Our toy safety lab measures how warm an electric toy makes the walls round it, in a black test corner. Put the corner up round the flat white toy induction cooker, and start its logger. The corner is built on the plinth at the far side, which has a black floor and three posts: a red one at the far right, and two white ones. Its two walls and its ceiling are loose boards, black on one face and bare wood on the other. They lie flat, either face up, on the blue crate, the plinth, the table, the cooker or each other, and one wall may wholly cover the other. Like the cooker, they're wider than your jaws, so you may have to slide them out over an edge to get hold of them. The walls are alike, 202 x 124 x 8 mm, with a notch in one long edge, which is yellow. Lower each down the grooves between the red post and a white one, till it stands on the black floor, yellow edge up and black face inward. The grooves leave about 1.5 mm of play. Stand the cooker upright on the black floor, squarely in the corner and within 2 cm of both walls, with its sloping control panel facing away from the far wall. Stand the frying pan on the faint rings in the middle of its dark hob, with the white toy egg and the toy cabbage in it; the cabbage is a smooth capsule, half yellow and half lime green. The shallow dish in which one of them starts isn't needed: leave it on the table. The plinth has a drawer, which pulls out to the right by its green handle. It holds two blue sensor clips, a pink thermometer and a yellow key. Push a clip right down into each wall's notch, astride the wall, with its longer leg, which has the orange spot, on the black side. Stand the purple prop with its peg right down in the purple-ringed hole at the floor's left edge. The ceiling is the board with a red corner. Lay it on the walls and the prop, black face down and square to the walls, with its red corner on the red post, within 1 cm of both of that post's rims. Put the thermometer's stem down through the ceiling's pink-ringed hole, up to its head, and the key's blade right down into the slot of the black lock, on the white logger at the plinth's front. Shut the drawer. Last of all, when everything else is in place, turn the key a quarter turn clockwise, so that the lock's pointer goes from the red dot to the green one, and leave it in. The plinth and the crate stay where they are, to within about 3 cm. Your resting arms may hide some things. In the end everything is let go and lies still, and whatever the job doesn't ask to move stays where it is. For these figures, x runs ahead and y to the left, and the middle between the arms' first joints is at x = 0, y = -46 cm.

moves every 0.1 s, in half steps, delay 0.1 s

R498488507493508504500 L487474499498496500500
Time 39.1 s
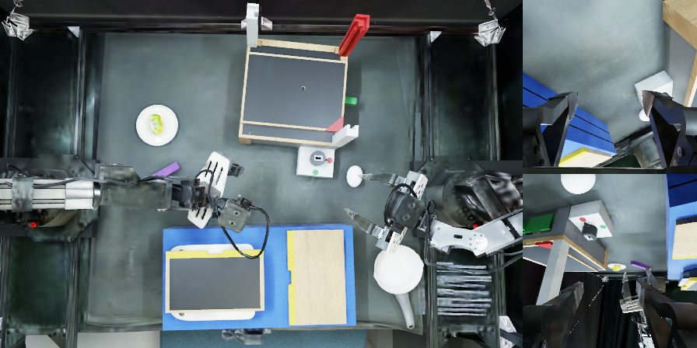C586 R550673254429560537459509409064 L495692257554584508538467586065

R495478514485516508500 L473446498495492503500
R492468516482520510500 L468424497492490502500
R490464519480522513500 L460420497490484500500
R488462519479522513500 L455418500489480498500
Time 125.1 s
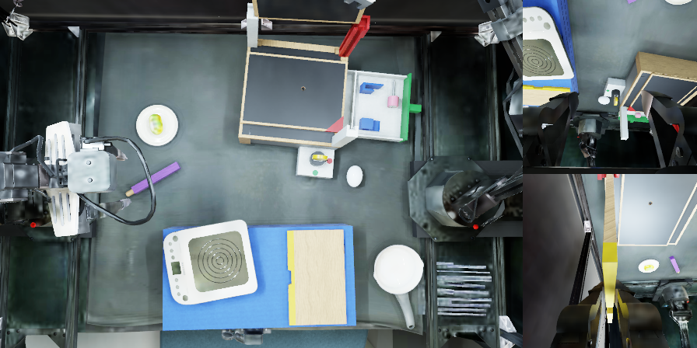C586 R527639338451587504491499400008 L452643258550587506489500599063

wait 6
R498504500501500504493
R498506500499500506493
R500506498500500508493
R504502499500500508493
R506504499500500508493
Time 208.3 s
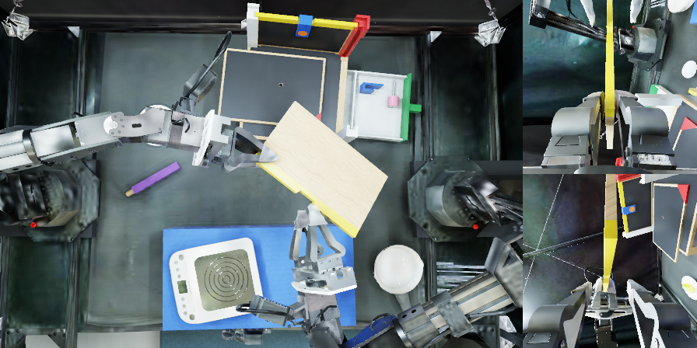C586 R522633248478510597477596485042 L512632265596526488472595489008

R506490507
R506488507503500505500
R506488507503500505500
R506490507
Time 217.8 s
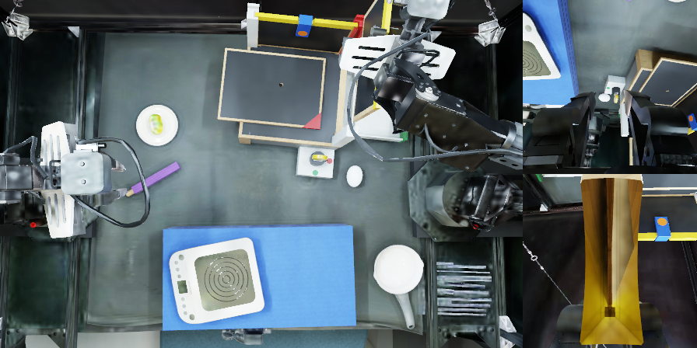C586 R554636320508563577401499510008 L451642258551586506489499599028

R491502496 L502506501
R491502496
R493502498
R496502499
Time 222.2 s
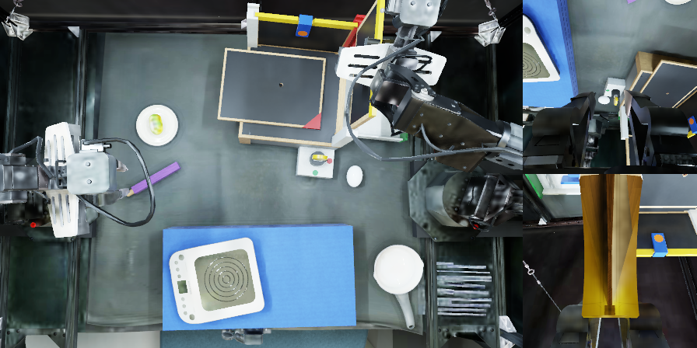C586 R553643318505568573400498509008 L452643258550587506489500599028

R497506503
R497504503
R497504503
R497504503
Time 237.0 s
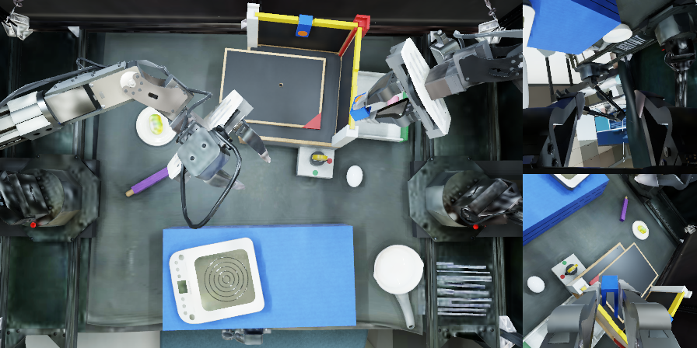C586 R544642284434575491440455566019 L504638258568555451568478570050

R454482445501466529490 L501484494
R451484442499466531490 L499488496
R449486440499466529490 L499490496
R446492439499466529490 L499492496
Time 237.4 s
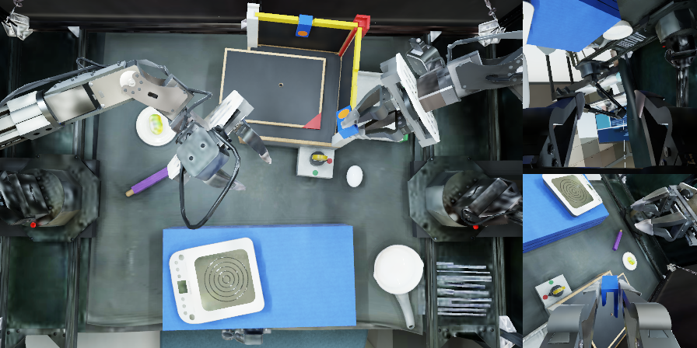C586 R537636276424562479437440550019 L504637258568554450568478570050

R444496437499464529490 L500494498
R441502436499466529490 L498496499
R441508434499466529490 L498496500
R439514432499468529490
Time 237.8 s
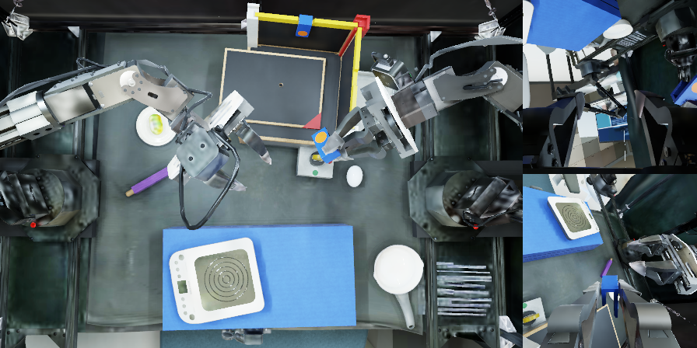C586 R528633265420548465441427534019 L504637258568553450568478569050

R441522436498472525490
R453522450496478517490
R461526458495484512490
R467528467496488509490
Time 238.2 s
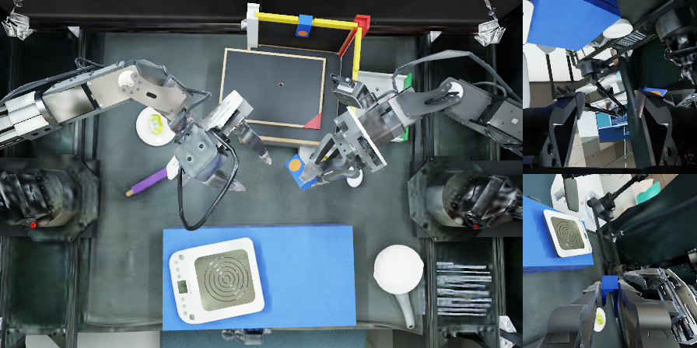C586 R519634255420536452449417523019 L504636258568553450568477569050

R470530470496490507490
R476526475497492505490
R480524478497494503490
R483524481497494503490
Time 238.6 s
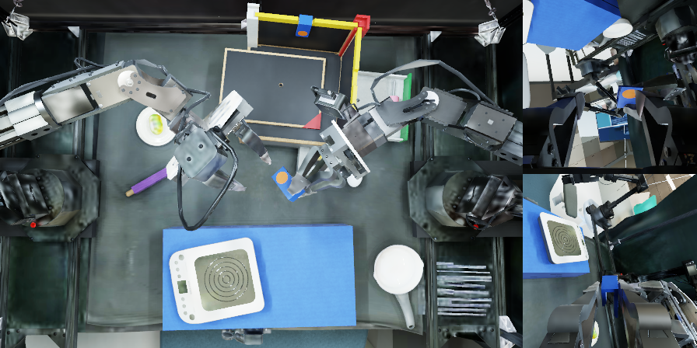C586 R515636250421532448453414520019 L504636258568553450568477569050

R484522483497494503490
R484522485496496501490
R486522483496496501490
R488522484496496501490
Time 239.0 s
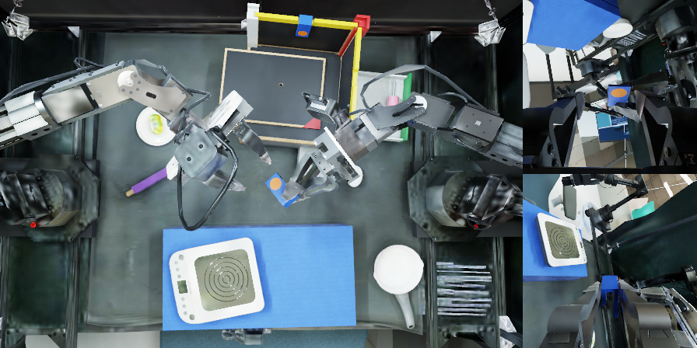C586 R513637248421529446455412518019 L504636258568553450568477569050

R491520488
R494518493
R495516495
R497516495
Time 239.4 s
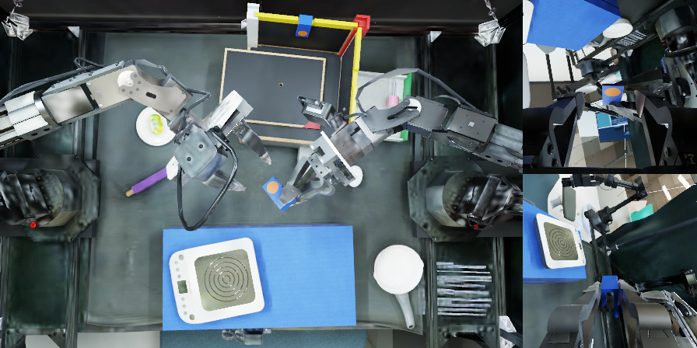C586 R512638247421528445456412518019 L504636258568553450568477569050

R497516497
R497512495
R498508499
R500504498
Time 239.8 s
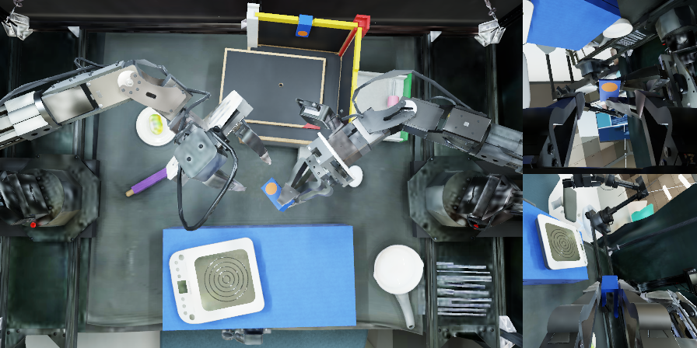C586 R512639247422528444455413519019 L504636258568553450568477569050

hold
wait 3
L510510491
L520518487
L521520485
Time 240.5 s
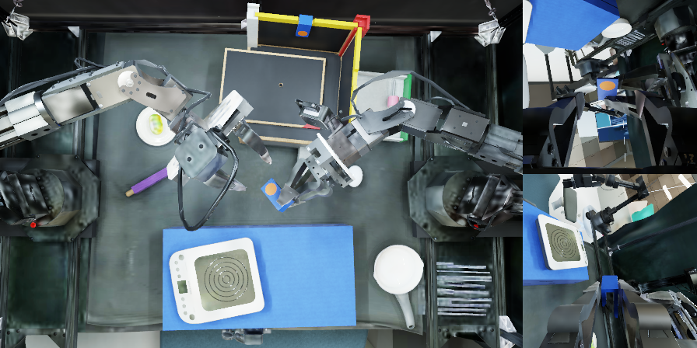C586 R512640246422528444455413519019 L505636257569553451568476569050

L521526485500504502500
L520528487
L520528489
L518524490
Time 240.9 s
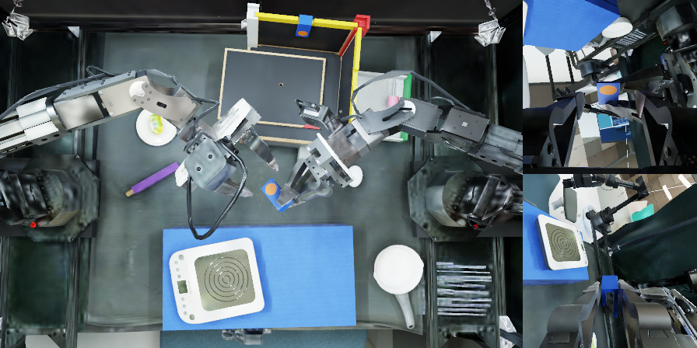C586 R512640246422528444455413519019 L507638255569553450569475568050

L517522492
L515522492
L517522492
L515518492
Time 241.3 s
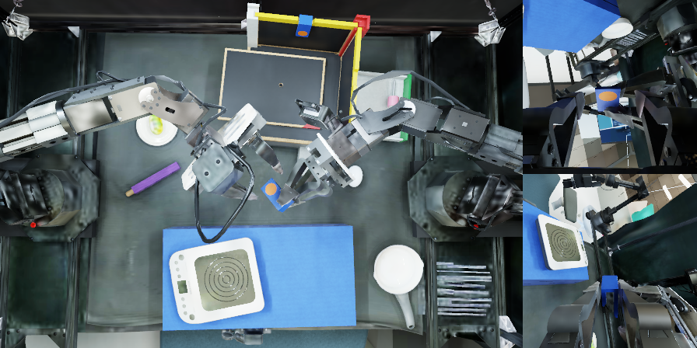C586 R512640246422528444455413519019 L509640254569553450569475568050

L511516495
L509512496
L507512496
L507510496
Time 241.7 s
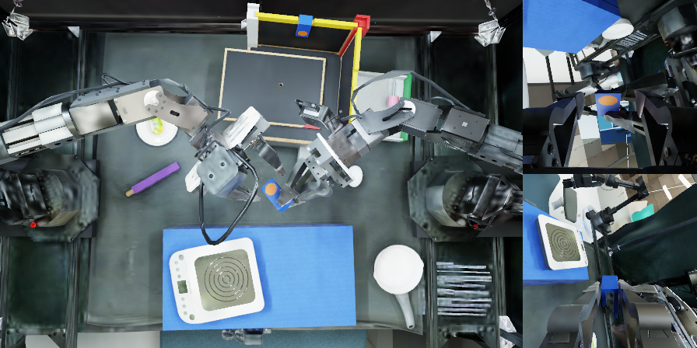C586 R512640246422528444455413519019 L510641253569553450569476568050

L505510497
L505510497
L504506499500500502460
L504504499500500502460
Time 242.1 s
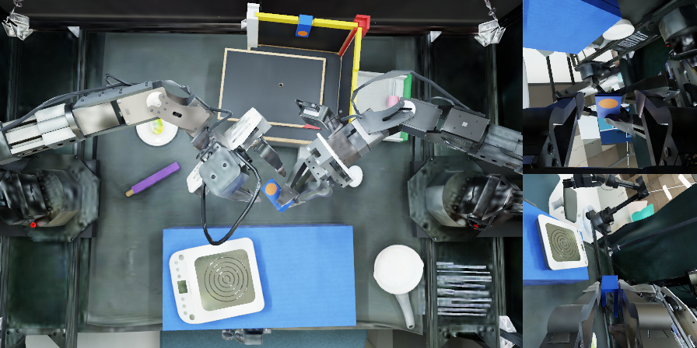C586 R512640246422528444455413519019 L511642253568553450569476568044

L502502500500500500462
L502500501500500500475
L502500501500500500476
L502498501500500500476
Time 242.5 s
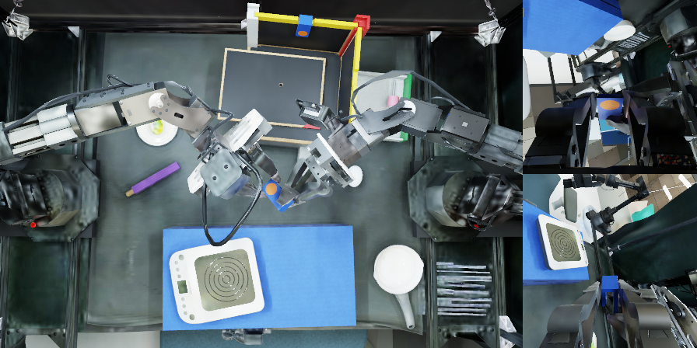C586 R512640246422528444455413519019 L511642253568554450570476568025

hold
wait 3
R498498500500500500520
R498498500500500500520
R500500500500500500517
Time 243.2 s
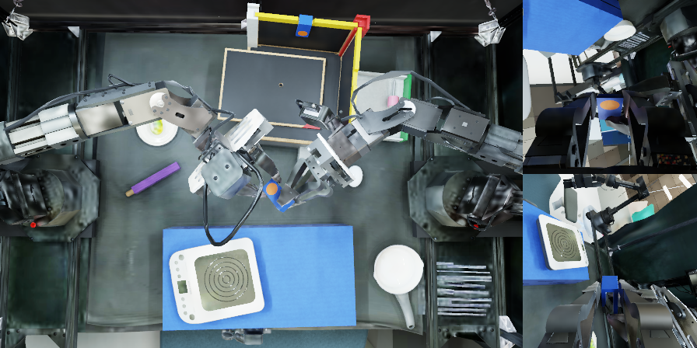C586 R512640246422529444455413519028 L511642253568554450570476568025

hold
hold
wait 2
R511500510501506498500 L508502506492488502490
R524502521503510495500 L520502514484476502490
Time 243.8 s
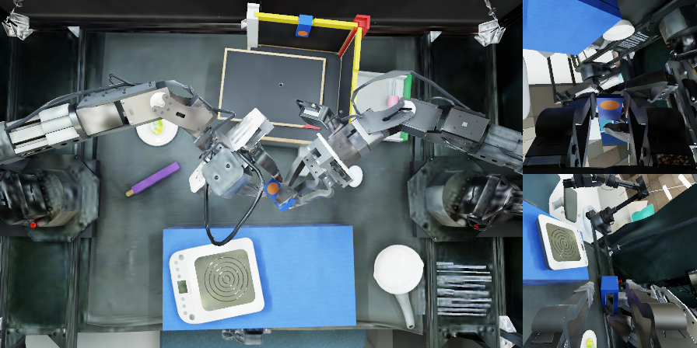C586 R512640247422529444455413519038 L512642253568553450569476568025

R534500531505516495500 L527504518478468503490
R538500538506518492500 L527510518477466506490
R538502538506518492500 L527514518477466506490
R536504537508516492500 L527516516477468506490
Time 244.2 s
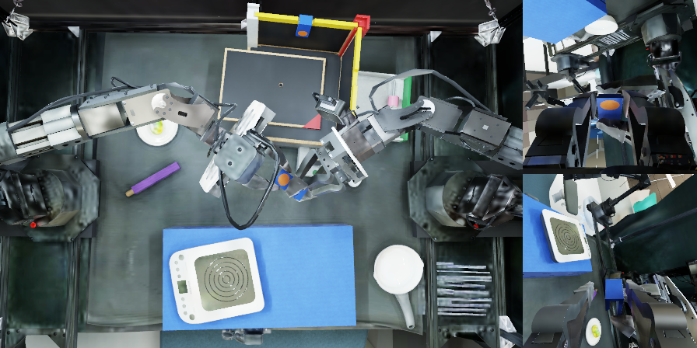C586 R516640250419533451453414520038 L517641257577548457555486582025

R536506537508518492500 L528514516477468506490
R536506537508518492500 L529514518479466507490
R525504527505512495500 L517512510487478505490
R523506525505510495500 L514512509489482505490
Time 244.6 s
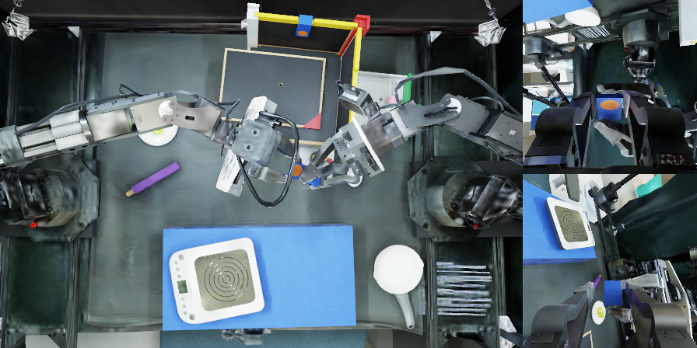C586 R522640256417538460451415521038 L522641261583545467537499593025

R522506524504510493500 L515514511489482505490
R522506524504510493500 L516512508489480505490
R516504517503508495500 L512512505493488504490
R516506515503508497500 L509508504494490501490
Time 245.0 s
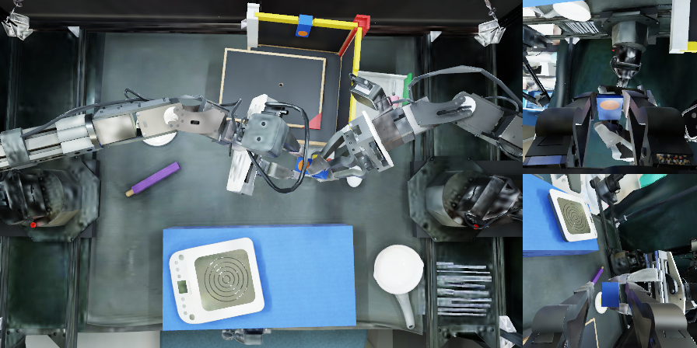C586 R525640259416541465450416521038 L525642263586544473527507596025

R516508515503508497500 L510506506494488501490
R515506519503508495500 L512504505494486501490
R515506521503508495500 L512506505495488503490
R515508519503508495500 L512506507495488503490
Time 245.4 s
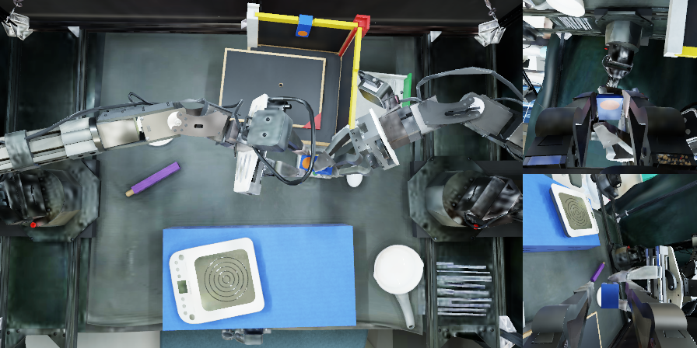C586 R527641261416543468449416521038 L526643264587544477519513597025

R511504514501506498500 L510502506498492500490
R508506508 L505498503
R506506507
R503504505
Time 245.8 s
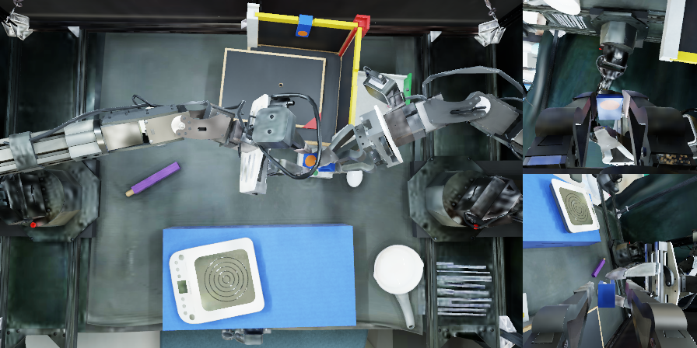C586 R528641262415544470449417521038 L528643265588544480515515598025

R503504505
R503504505
R503504505
hold
hold
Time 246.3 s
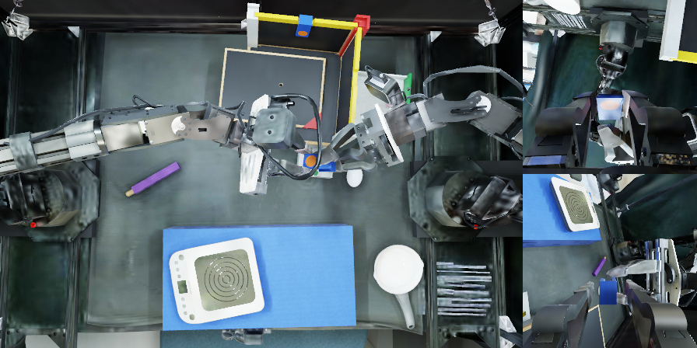C586 R528641263415545471449417522038 L528643265588544480515515598025

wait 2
R502498500499500496500
R504494501
R502492501
R499488502
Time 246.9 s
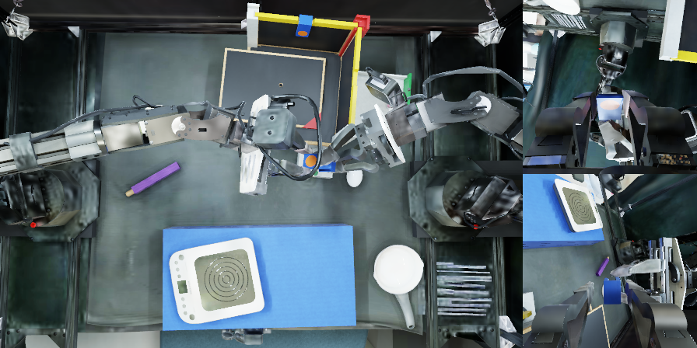C586 R529642263417546470447419523038 L528643265588544480515515598025

R497488503
R497488503
R497488503502500501462
R497488503502500501462
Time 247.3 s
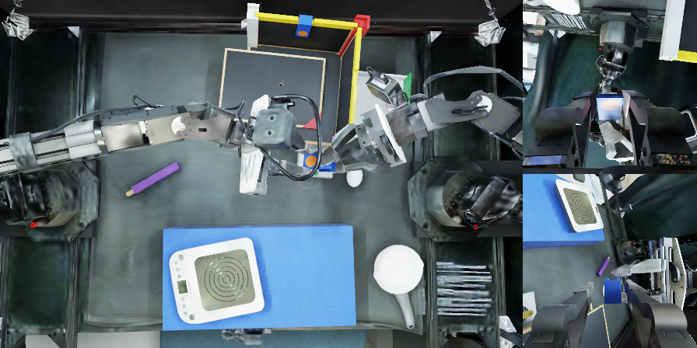C586 R529642263417547470446419523031 L528643265588544480515514598025

R497490503502500501476
R498494500500498502482
R498494500500498502482
R498496500500500500482
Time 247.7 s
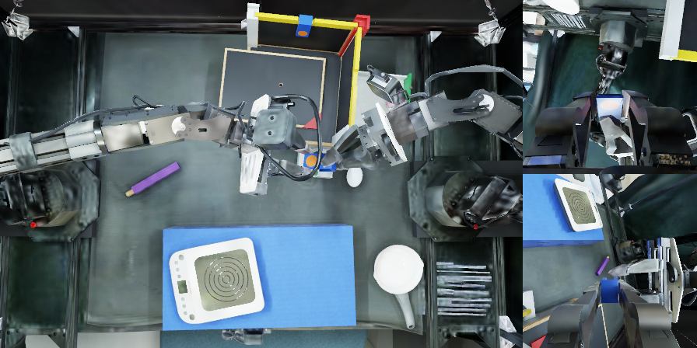C586 R529641263417547471446418522019 L528643265588544480515514598025

hold
hold
hold
hold
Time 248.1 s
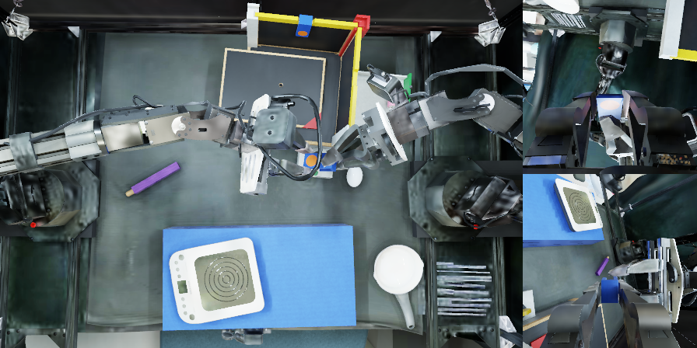C586 R529641263417547471446418522019 L528643265588543480515514598025

L500502498498500500522
L500502498498500500522
L500502498498500500518
R501506498
R501506498
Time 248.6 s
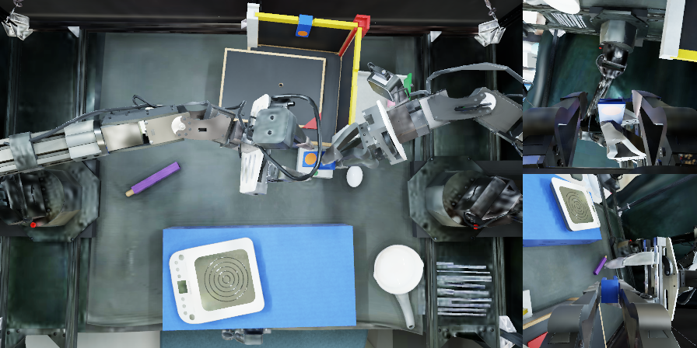C586 R529640264416546471447418522019 L528643265588543480515515598045

R501506498
R501506498
R501506498 L473490507
R501506498 L446476513
R501504498 L426456518
R501504498 L442458524
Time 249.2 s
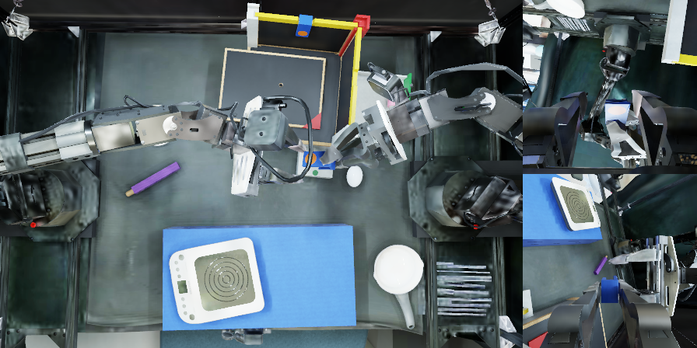C586 R529640264416546471447418522019 L523642264587544479516516597045

R513508521500498490490 L438470517503496503500
R525514545501498477490 L428476509504496507500
R532510566501502471490 L419476507504496509500
R531504569501502471490 L415484504507492513500
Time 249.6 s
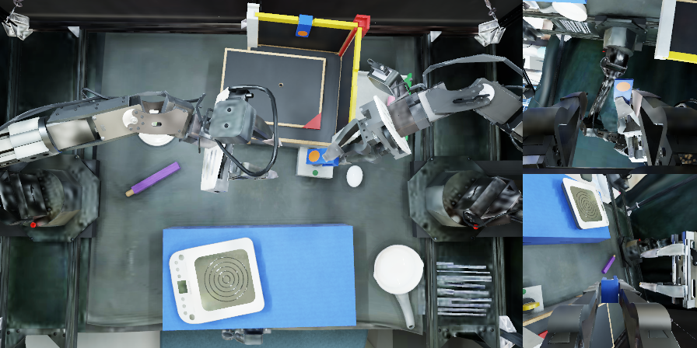C586 R532643267421554469439423522019 L512638265586547480515515598045

R530502565503500470490 L414496500509490519500
R527500561503498470490 L414502494509492520500
R527498559503498470490 L415506489509492522500
R525496560501498471490 L414510484510492524500
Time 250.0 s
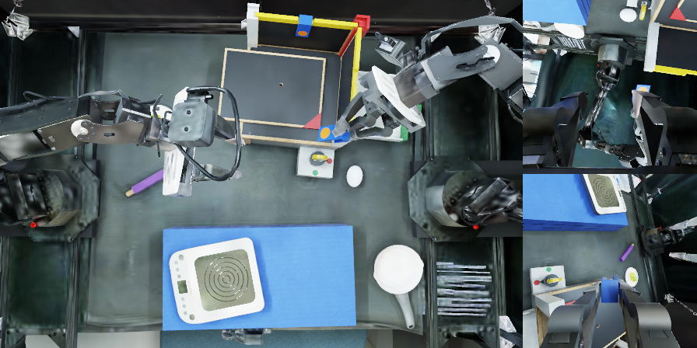C586 R537644277433567469426436521019 L497637265581557486507514599045

R525496560503498470490 L416512483510492524500
R524496558503498470490 L416514485510492524500
R524496556503498470490 L417514487510494524500
R523496554503498470490 L417516489510494524500
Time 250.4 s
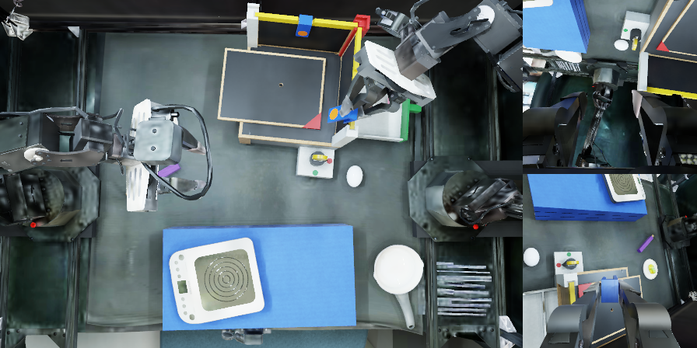C586 R541645285448579467415451518019 L482638262573568493500511599045

R523496554503498470490 L418516491510492524500
R523496554503498470490 L416516491510492524500
R523498552504498472490 L418516491510492524500
R520500551504498472490 L417516495510492524500
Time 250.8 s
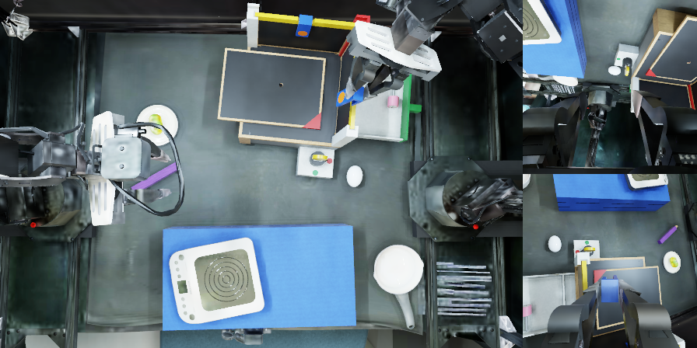C586 R544646293465587466406468515019 L467640259563578499494506600045

R520500549504498472490 L421516496508492523500
R518500543502498475490 L432514500507494521500
R516496533504498481490 L447512500506494517500
R513506528505500485490 L472508503505496511500
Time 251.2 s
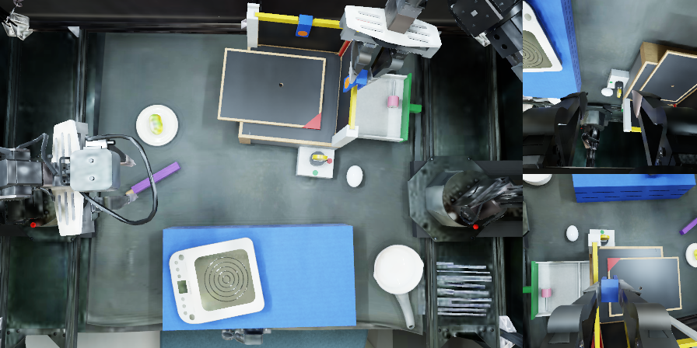C586 R547648301480591465402484513019 L454641258553585504490502599045

R512512524503500487490 L490508502503500505500
R509512520504500489490 L499508504
R506508517504500491490 L501506506
R506506515504500493490 L503506505
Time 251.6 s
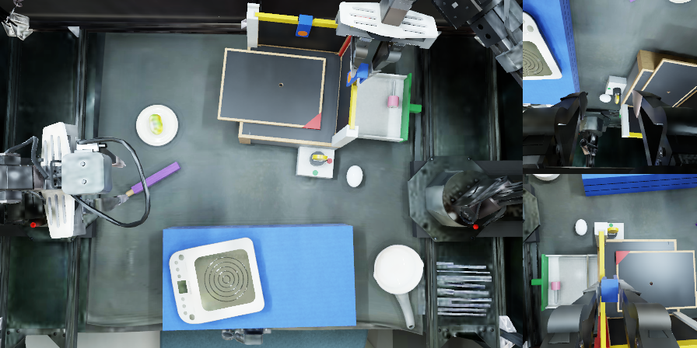C586 R549651304488593465401492512019 L451642257551586505489501599045

R505504511504498493490 L503506503
R505504511502498493490 L503506503
R505504511503498495490 L503506503
R504500509 L502504501
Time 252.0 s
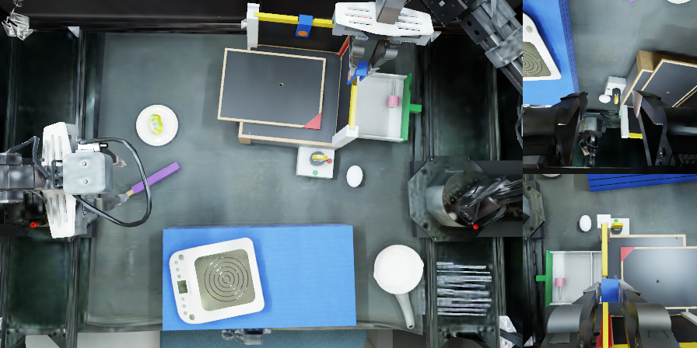C586 R550654306493593465401497511019 L451642258551586505489500599045

R501494506
R501490504
R501490504
R500490502
R500490502
R500490502
R502490501
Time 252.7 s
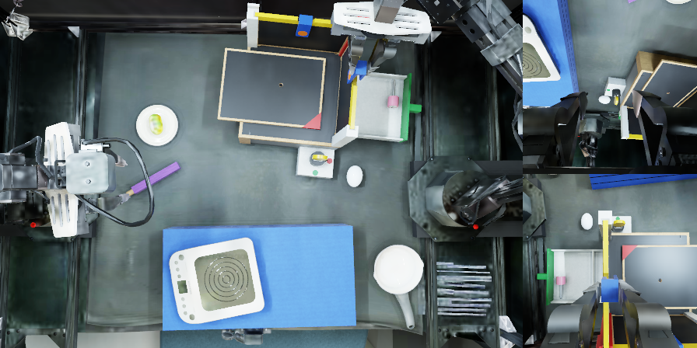C586 R550655307495593465401498511019 L451643258550586506489500599045

R502492500
R502492500
R500494500
hold
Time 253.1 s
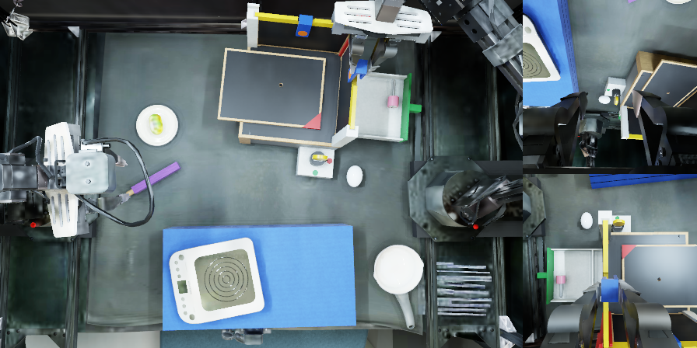C586 R550654307494594466401498511019 L451643258550586506489500599045

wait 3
R500506500
R498512500
R500520500
R500526498
